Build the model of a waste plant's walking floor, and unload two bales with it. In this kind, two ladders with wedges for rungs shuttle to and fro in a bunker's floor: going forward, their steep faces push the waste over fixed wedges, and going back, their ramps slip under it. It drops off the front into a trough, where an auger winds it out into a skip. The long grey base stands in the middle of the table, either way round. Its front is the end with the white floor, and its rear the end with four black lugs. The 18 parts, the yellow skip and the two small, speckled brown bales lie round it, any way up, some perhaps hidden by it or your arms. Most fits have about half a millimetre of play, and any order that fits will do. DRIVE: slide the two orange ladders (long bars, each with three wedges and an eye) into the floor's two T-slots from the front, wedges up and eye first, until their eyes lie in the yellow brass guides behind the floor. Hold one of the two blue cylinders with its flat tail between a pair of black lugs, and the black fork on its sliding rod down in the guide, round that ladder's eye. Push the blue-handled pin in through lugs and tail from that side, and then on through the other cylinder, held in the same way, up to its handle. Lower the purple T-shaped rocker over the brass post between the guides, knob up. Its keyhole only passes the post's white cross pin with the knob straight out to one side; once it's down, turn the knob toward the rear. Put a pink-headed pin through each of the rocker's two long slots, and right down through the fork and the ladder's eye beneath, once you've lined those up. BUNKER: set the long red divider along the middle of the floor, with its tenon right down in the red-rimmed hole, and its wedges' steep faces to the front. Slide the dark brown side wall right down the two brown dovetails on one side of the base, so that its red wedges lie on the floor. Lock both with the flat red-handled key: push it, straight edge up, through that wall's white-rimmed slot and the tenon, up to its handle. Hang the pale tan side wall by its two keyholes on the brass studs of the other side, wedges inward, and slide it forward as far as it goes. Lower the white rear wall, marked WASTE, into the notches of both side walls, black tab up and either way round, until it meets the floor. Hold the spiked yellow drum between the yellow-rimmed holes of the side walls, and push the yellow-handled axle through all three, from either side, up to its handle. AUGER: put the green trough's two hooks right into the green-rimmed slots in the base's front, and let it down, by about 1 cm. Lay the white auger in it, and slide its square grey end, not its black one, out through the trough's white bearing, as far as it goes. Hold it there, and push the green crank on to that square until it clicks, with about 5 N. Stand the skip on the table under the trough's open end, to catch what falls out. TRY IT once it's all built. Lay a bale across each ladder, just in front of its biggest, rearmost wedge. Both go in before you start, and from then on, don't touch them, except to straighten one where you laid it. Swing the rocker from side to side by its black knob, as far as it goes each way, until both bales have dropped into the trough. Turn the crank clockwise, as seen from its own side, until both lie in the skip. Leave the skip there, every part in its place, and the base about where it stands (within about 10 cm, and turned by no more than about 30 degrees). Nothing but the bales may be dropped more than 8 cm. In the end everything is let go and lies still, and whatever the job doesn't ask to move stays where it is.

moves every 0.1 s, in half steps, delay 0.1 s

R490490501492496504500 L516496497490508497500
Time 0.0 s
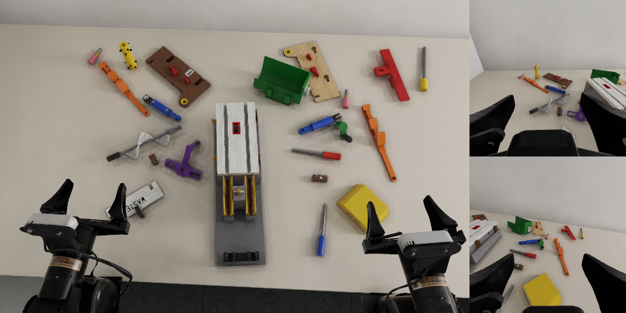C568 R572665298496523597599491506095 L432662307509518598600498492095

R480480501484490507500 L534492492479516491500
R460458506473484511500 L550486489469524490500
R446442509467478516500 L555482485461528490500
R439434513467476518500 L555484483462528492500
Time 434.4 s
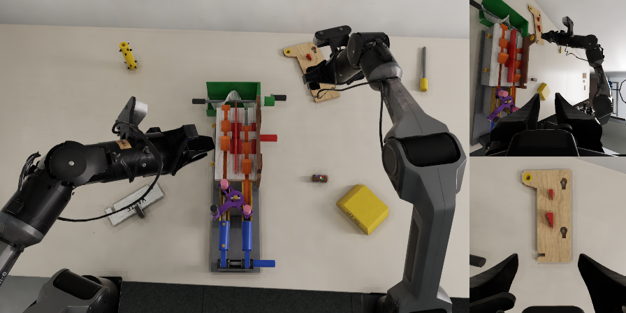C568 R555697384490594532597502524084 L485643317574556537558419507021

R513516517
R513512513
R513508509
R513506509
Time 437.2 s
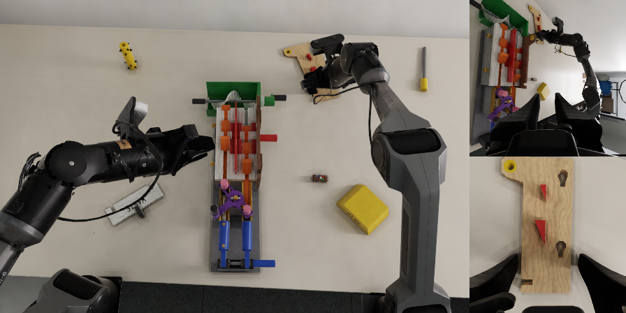C568 R556711390492594533596499527084 L485643317575556537558419507021

R494500500
R494500498
R494500498
R494502498
R496502498
R496500498
R496502498
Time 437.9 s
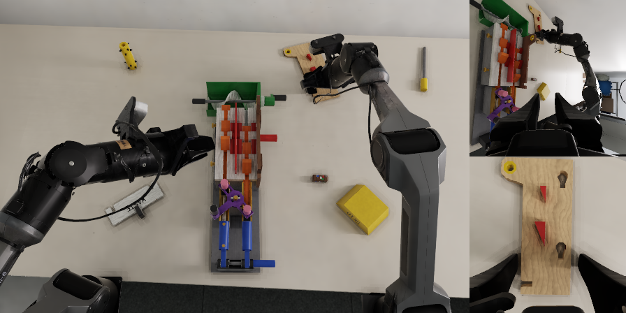C568 R556711391491594533596499527084 L485643317575556537558419507021

R496502498
hold
R498502498500500500470
R500502498500500500470
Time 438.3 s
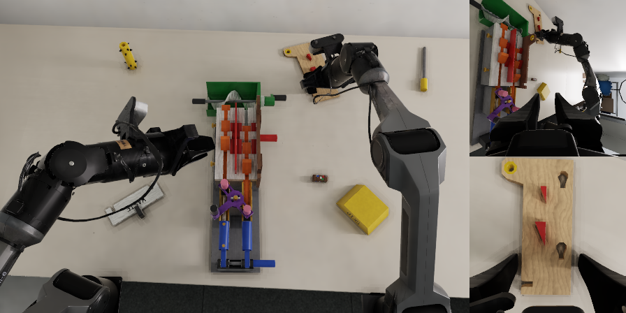C568 R556711391491594533596500527077 L485643317575556537558419507021

R500500498500500500483
R500502498500500500487
R500502498500500500487
R500502498500500500487
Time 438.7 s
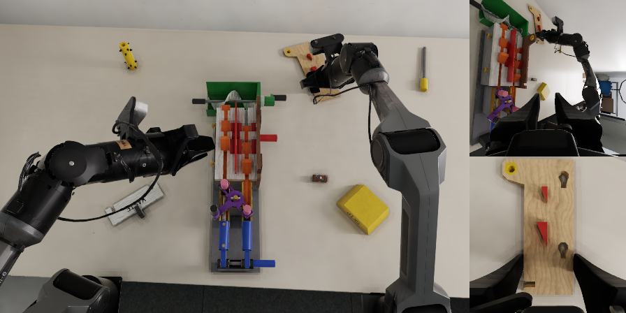C568 R556711391491594534596500527068 L485643317575556537558419507021

hold
hold
hold
hold
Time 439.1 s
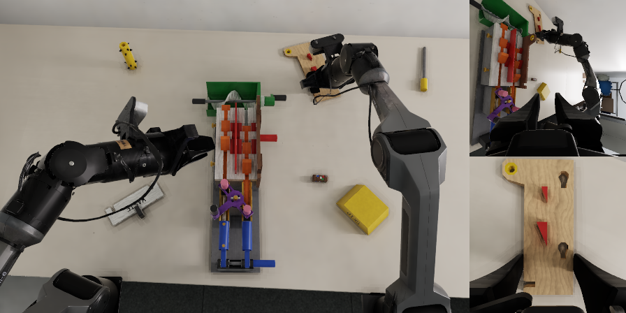C568 R556711391491594534596500527068 L485643317575556537558419507021

R500484498 L514510507
R500468498 L529522514
R498454496 L535528518
R496440496 L535532520
R482420495504500504490 L523526513
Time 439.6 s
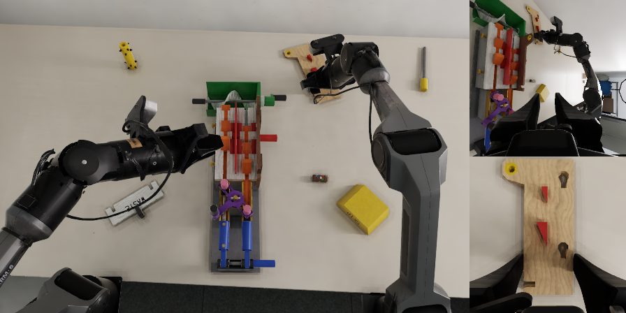C568 R556710389491594532596500527068 L489645319575555537557418506021

R468404494508502506490 L512520507
R453398486508502508490 L504516502
R445406477507502512490 L502514500
R442416467505502512490 L500514500
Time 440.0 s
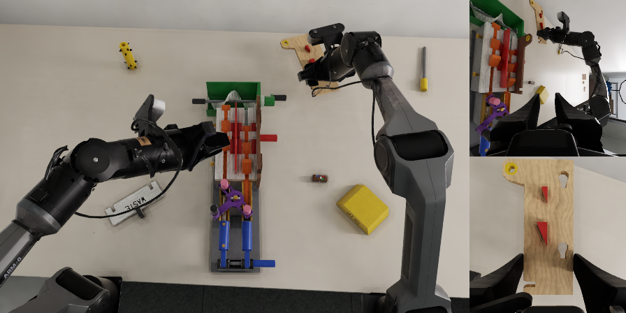C568 R551698388489593534596502526068 L492646320575555538557418506021

R459440476503502510490 L500514500
R459442474503502510490 L500512498
R454438466503502510490 L500510498
R448430459503504512490 L500506500
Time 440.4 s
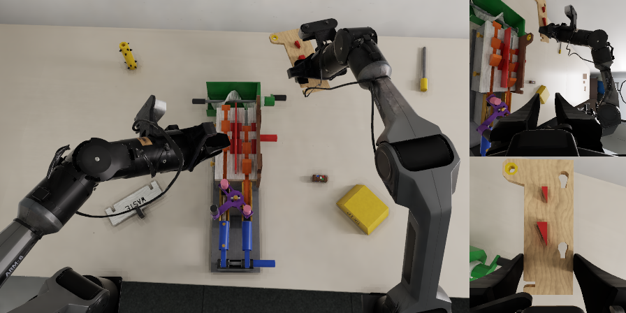C568 R543690384484592535596507526068 L492647320575555537558418506021

R458438470503504510490
R456440466503502512490
R454442458503502512490
R449438451501502514490
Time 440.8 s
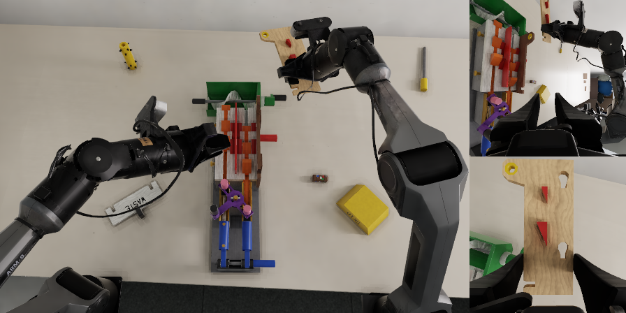C568 R536682378480591536596512524068 L492648320575556537558419506021

R460444466503502512490
R458444462505502512490
R457446452503502512490
R453442444503504514490
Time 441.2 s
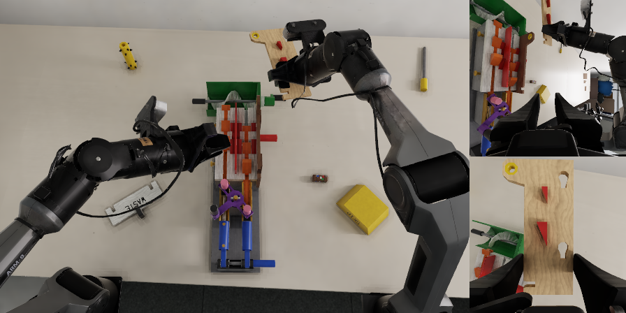C568 R529676370475590535596517523068 L492648320575556537558419506021

R460448462505504514490
R460448460505504514490
R459450452503502516490
R457448442503504518490
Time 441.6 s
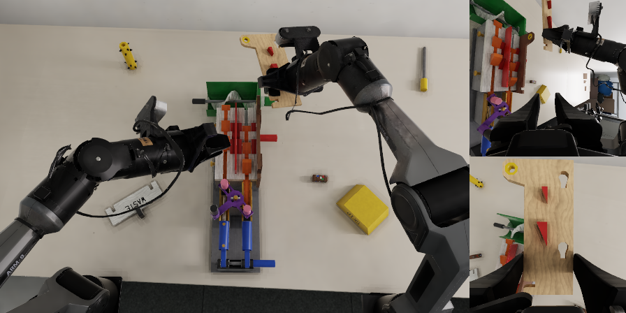C568 R522670362470589535595523521068 L492648320575556537558419506021

R466454456505502514490
R465456454505502514490
R467458446503502516490
R462456434501504518490
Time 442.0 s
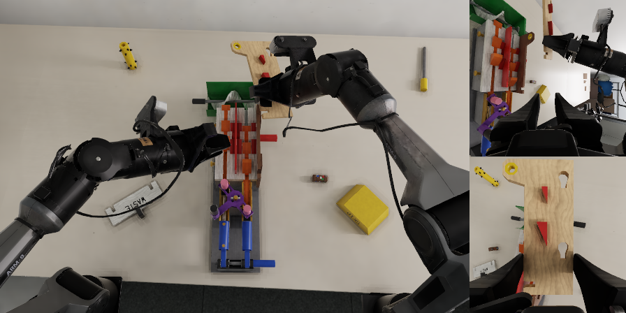C568 R516666353465587534593530520068 L492648320575556537558419506021

R469460452503504516490
R471462447501502516490
R473466439501502516490
R470466427499504518490
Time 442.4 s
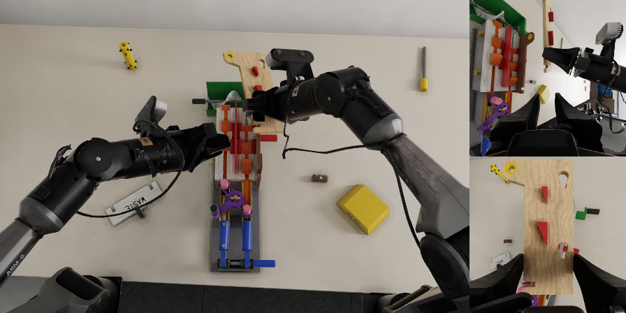C568 R512662342459585533591537518068 L492648320575556537558419506021

R475468447501502516490
R479472445501504516490
R481474437499504516490
R482476429497504518490
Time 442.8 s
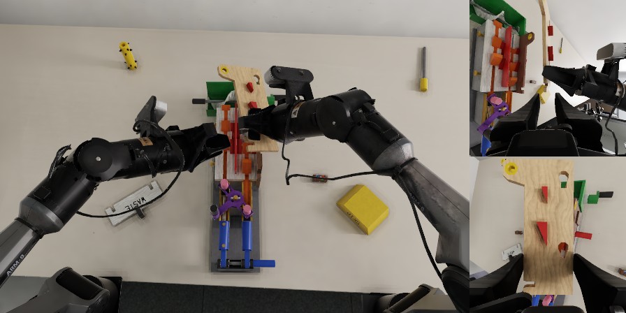C568 R508660331454583532589544516068 L492648320575556537558419506021

R483476443499502516490
R487478453501502514490
R492480460501502512490
R494482462501502512490
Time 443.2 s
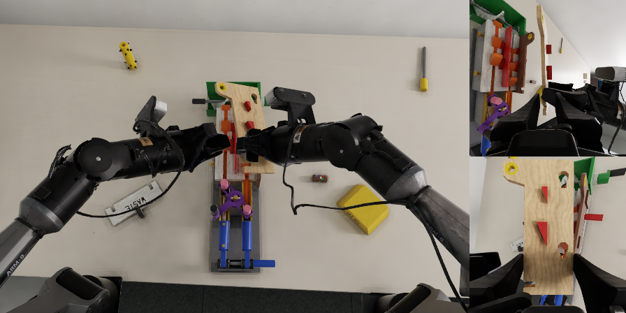C568 R506659320449581530586550513068 L492648320575556537558419506021

R494482468501502512490
R495482474501502510490
R493482480502502508490
R495482484502502508490
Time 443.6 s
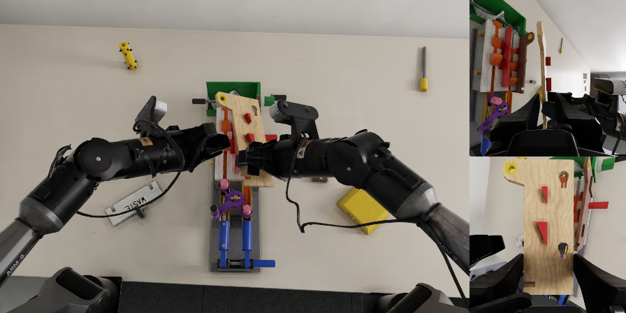C568 R506659314446579528584554511068 L492648320575556537558419506021

R495484486502502508490
R495484488502502506490
R495484486502502506490
R496484492502500506490
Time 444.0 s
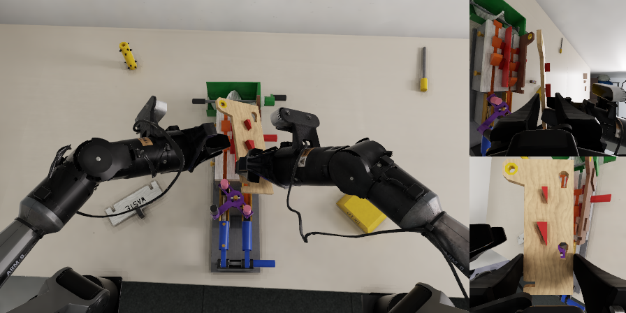C568 R505659311444578528583555509068 L492648320575556537558419506021

R498484498504500504490
R496482504506500504490
R498482504506500504490
R498484504506500504490
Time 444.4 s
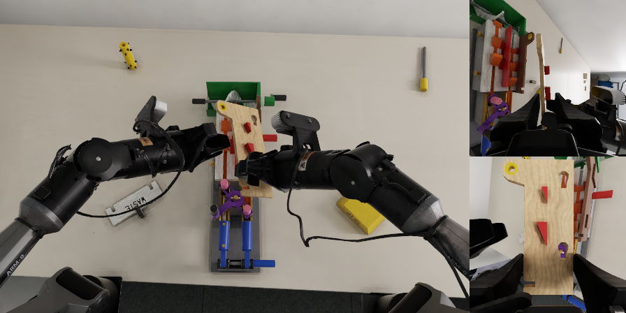C568 R505659310444578527582556508068 L492648320575556537558419506021

R498484506
R498486504
R498490504
R498492504
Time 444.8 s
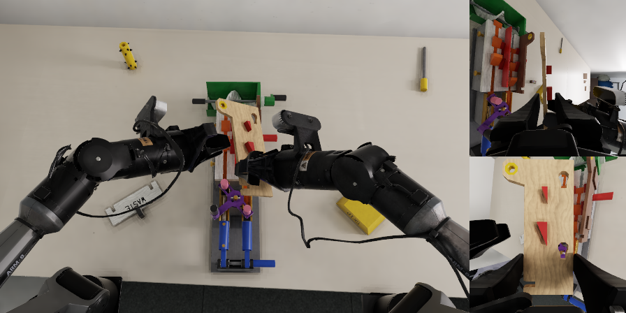C568 R505658310443577529582557509068 L492648320575556537558419506021

R498494502
R498494502
R498494502
R498496502
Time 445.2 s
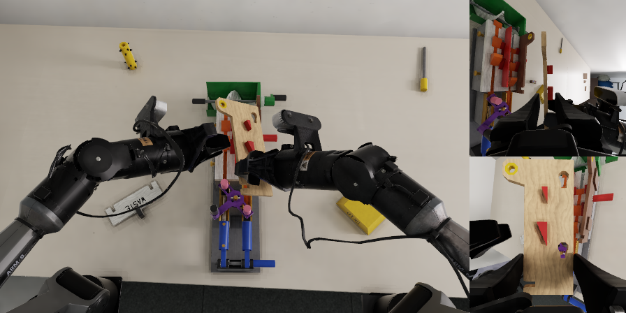C568 R505657310443577529582557510068 L492648320575556537558419506021

hold
hold
hold
L510508503
L521518509
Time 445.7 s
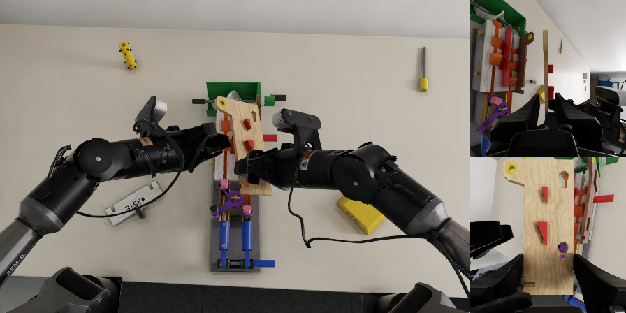C568 R505657310443576529581557510068 L492648320575556537558419506021

L518516507
L518516507
L518514507
L516510505
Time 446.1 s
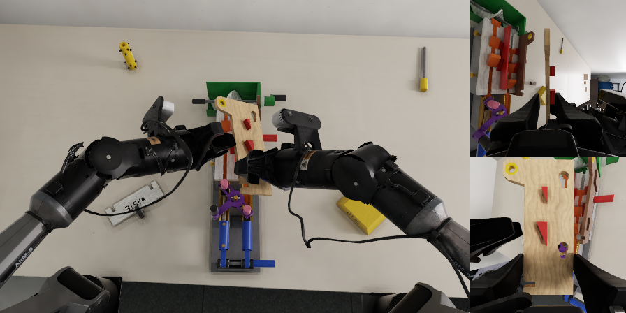C568 R505657311443576529581557510068 L494651322574556537558419507021

L514510503
L514508503
L516508503
L516510505
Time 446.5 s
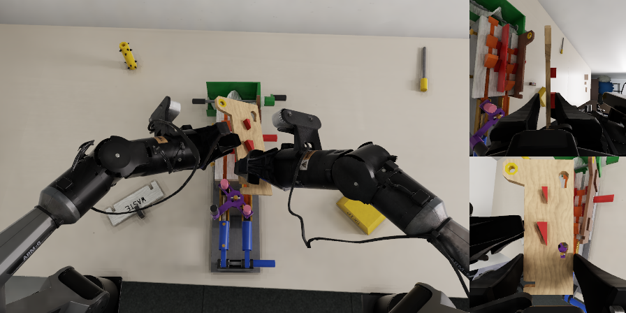C568 R505657311443576529581557510068 L497652323574556537558419507021

L516508505
L516506505
L512502503
L508498502
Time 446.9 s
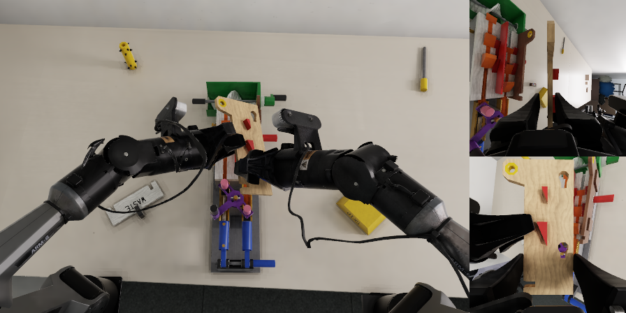C568 R505657311443576529581557510068 L499655323574556537558419507021

L506496502
L506494500
L504494500
L504494500
L504494500
L504494500
L502496502
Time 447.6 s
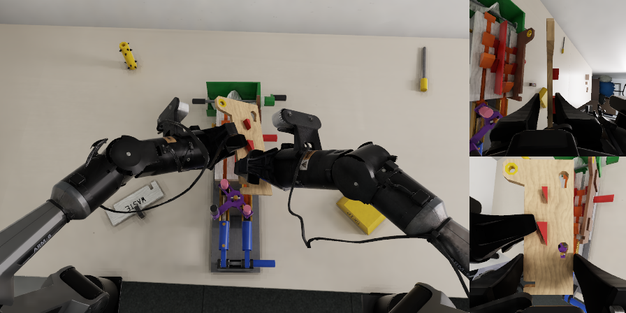C568 R505657311443576529581557510068 L499655323574556536558419507021

hold
hold
hold
L500500500500500500479
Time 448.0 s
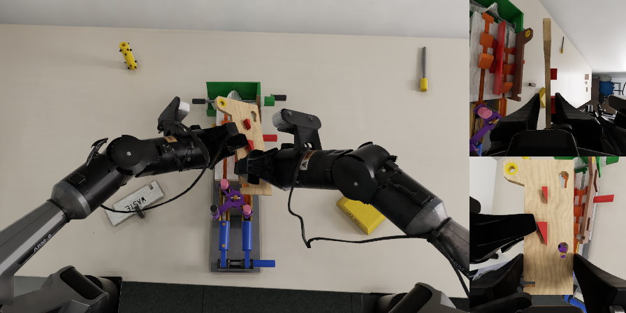C568 R505657311443576529581557510068 L500654324574556537558419506021

L500500500500500500479
L500500500500500500492
L498502500500500500494
L498500500500500500494
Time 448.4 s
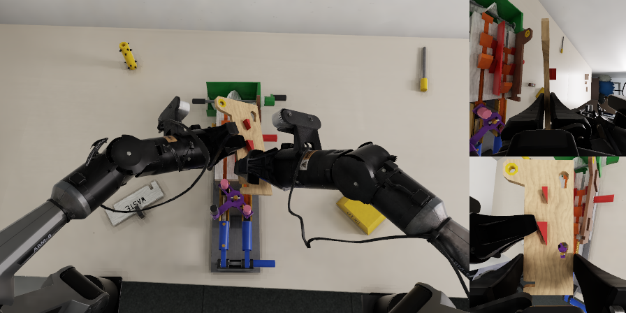C568 R505657311443576529581557510068 L500654324575556537558419506007

L498500500500500500494
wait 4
R500500500500500500514
R500500500500500500514
R500500500500500500510
hold
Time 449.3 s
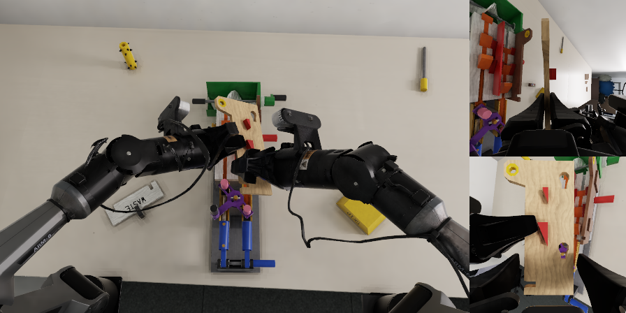C568 R505657311443576530581557510080 L500654324575556537558419506007

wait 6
R510490495
R518478491 L500500500
R525470485
R529468484
R533468486
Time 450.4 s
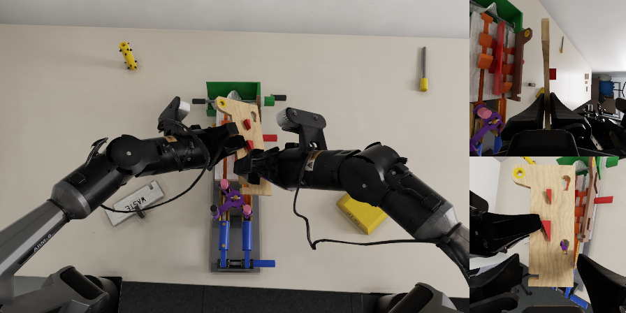C568 R506653309441575530581558511080 L500654323575556536558419506007

R535468486
R550474493504500494500 L502492494499510510494
R564482503509498489500 L503484486497520520494
R579496514519496485500 L493486488495520528494
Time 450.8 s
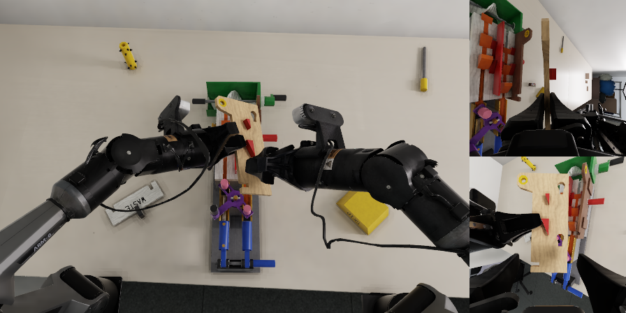C568 R512648308442575531581558511080 L500653323574557535560420504007

R587510521523496481500 L482496495496516532494
R583522520521496481500 L476502501496508532494
R583530518521494479500 L468508510498504532494
R583534518521494477500 L465512516500500532494
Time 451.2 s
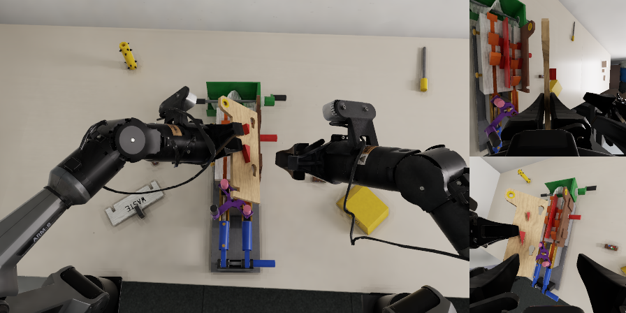C568 R525647312448575541585548520080 L498653321567570525572431500007

R577530516521494479500 L465514518500498530494
R577530516521496477500 L461518524502496532494
R581532514521496477500 L457522528502496534494
R575530510519498477500 L459520528502494530494
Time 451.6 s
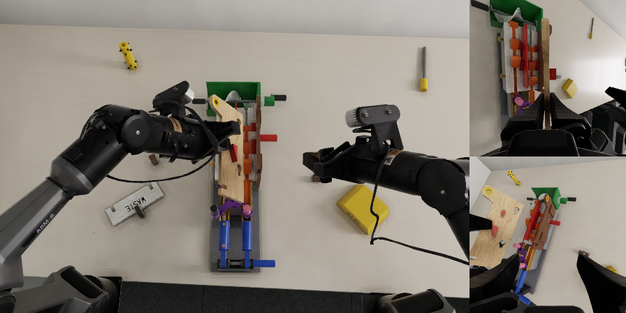C568 R538651315455575548589535529080 L492656323553581524583445501007

R576532506519498475500 L458526530502494532494
R578532504519498473500 L456532534504494534494
R572530502517498475500 L460530532504494530494
R574530496517496473500 L460538534504496532494
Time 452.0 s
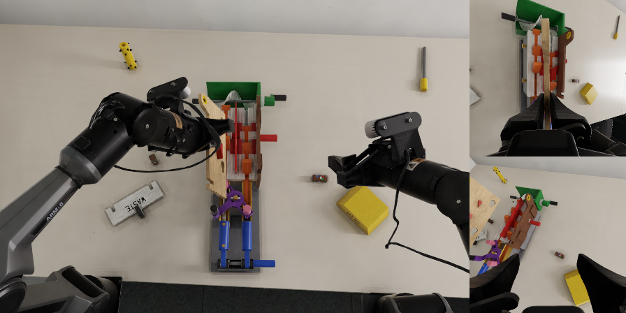C568 R551656316465575556593518533080 L485661327538589525592460503007

R578530490516498471500 L458544536504496534494
R565526489513498473500 L466538534504498530494
R540518492505498484500 L466548536504500530494
R518512495 L470558536506502532494
